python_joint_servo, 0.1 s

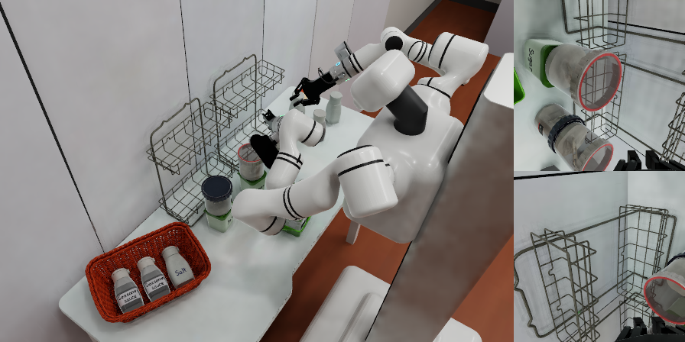R joints -1 81 -90 -119 73 56 98, 384 -203 260, 62 49 -61, -70 1 -71, 14. L joints -44 -112 124 117 -15 -77 -156, 386 -67 260, 61 -51 -61, 71 -1 71, 14. Camera -144 757 1102, 39 -56 -73, -82 -58 1
right.servo_j([-0.016, 1.405, -1.563, -2.068, 1.265, 0.974, 1.709])
right.gripper.move(0.014)
left.servo_j([-0.764, -1.949, 2.170, 2.036, -0.256, -1.347, -2.719])
left.gripper.move(0.014)

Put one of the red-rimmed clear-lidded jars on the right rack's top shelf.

right.servo_j([-0.076, 1.472, -1.607, -2.009, 1.217, 0.909, 1.642])
left.servo_j([-0.744, -1.951, 2.214, 1.877, -0.278, -1.144, -2.649])
